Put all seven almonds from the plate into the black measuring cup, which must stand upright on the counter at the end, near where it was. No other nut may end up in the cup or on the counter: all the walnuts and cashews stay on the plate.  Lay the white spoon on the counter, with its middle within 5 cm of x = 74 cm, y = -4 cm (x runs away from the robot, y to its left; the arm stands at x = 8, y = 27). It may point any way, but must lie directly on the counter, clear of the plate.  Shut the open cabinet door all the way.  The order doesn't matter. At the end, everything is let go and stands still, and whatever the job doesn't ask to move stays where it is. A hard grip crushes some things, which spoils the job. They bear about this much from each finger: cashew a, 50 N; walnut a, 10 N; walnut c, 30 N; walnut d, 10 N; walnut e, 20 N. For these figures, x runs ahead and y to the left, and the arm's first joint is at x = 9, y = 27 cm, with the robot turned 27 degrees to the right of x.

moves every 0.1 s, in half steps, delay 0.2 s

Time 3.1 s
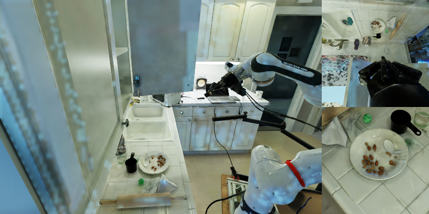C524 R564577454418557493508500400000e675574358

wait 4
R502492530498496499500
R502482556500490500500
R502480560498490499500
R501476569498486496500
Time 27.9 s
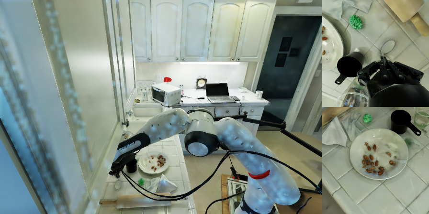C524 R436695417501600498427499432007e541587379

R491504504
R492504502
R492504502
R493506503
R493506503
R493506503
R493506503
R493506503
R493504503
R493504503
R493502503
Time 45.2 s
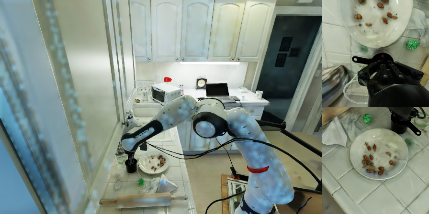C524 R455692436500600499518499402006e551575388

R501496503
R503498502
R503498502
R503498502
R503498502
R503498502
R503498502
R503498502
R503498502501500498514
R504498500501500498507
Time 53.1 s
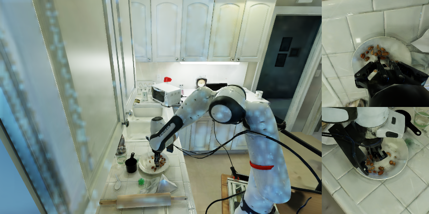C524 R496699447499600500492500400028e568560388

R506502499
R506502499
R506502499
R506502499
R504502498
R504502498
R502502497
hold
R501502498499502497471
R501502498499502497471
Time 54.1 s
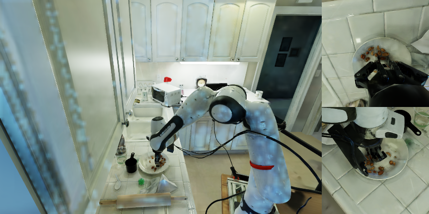C524 R497699447499600500492500400028e568560388

R501502498499502497475
R500502500501502498480
R500502500501502498480
R500502500501502498480
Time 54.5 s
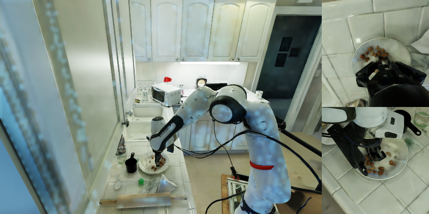C524 R497699446500600500492500400020e568560388

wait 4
R497480498
R494456498
R466436490498494499490
R439416485498488499490
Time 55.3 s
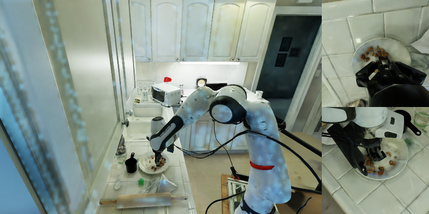C524 R497699446500600500491500400020e568560387

R415410481500484500490
R403414481500484500490
R402422482500484500490
R401434484499484497490
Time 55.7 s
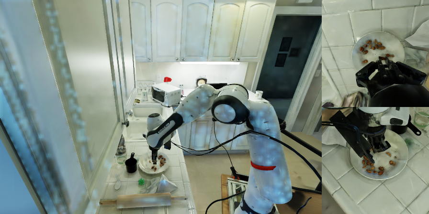C524 R488690443499600500498500400020e569559386

R399442488499484497490
R398452489501484498490
R392466490501482498490
R388478490501482498490
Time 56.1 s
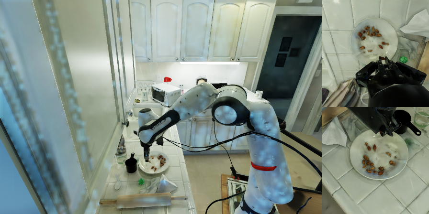C524 R476681439499600500505500400020e566560384

R386484489499482497490
R400508493499484497490
R417526499499486497490
R436536504499488497490
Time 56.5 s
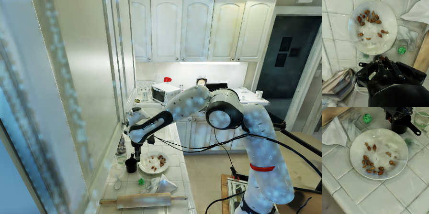C524 R463680436499600500513500401020e560565385

R454536509499492497490
R467528510500492500490
R500500500500500500490
hold
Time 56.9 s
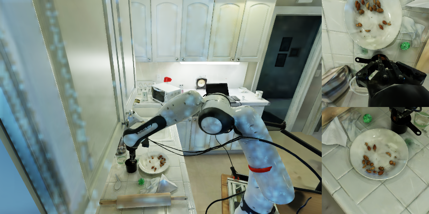C524 R458684435500600500515500401020e555570386

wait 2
R497492501500514500490
R496486502500528500490
R488486504500542500490
R480486506499548502490
R471488508497552501490
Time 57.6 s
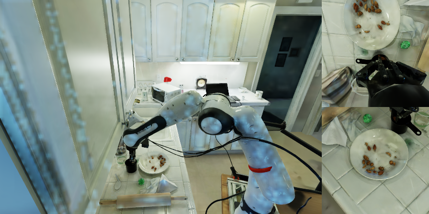C524 R459684436501600501504501400020e555570385

R463490510497552501490
R465504506497538501490
R469516504497522501490
R476522501497510501490
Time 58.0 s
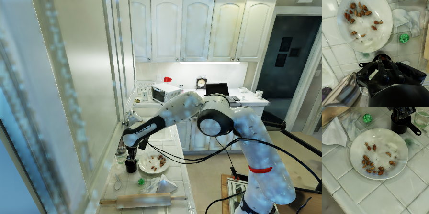C524 R457684437500600501480501402020e554571385

R477514502497506501490
R476510504
R475504503500504504490
R475504503498502506490
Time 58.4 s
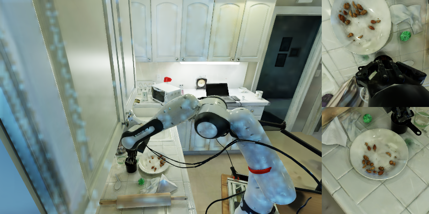C524 R457689437502600500477501403020e552573385

R475506503498502506490
R477508502498502506490
R477510502
R477504502
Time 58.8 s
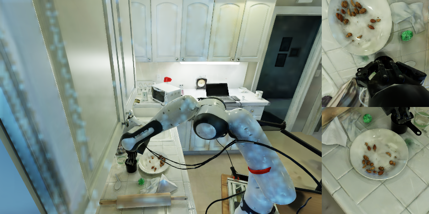C524 R457691437502600500476501403020e551574385

R477498502
R478492500
R478490500
R478488500
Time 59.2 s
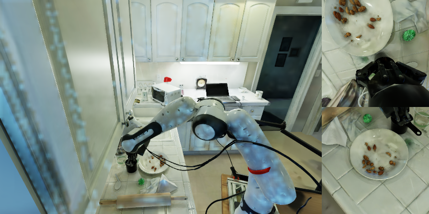C524 R457693437502600500476501403020e550575386

R478488500
R478488500
R478488500
R478488500
R480490501
R485492502
R490496501
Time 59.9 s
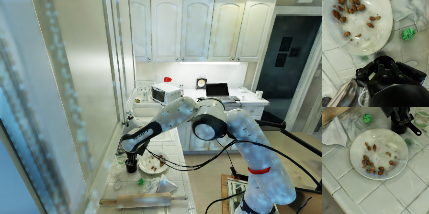C524 R456692437501600500476500403020e550575386

R494500501
R496502500
R496502500
R496502500
R496502500
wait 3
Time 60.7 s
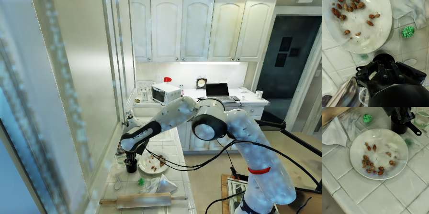C524 R455692437500600500475500403020e550575386

hold
hold
hold
hold
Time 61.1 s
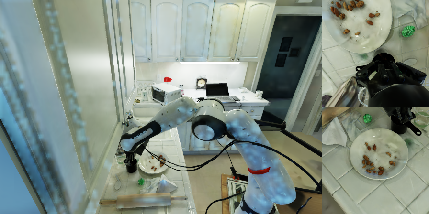C524 R454692437500600500475500403020e550576386

R502498501498500499514
R502498501498500499507
R502500501498500499507
R504500500
R506500499
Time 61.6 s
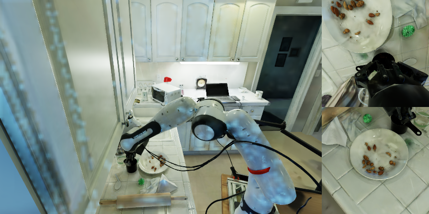C524 R454692437499600500475500403026e550576386

R504500498
R504500498
R504500498
R504500498
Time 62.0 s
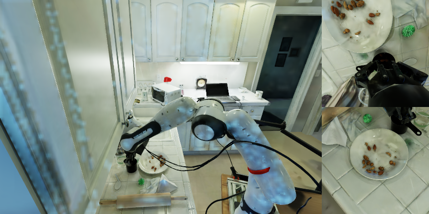C524 R454692437499600500476500403026e550576386

R504500498
R506476499
R508450498
R514426497
R522410495
R544420497500486500494
R567440500500470500494
